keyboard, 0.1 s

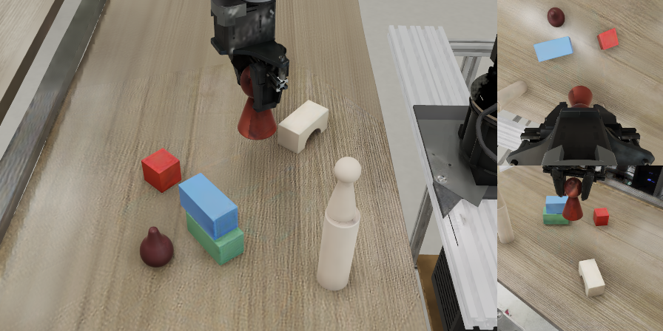R 8 325 450, 1 100 -1, -42 1 91, 30. Camera 460, 0 69 72, 100 0 0

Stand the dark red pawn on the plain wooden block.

> d7 w10 x10
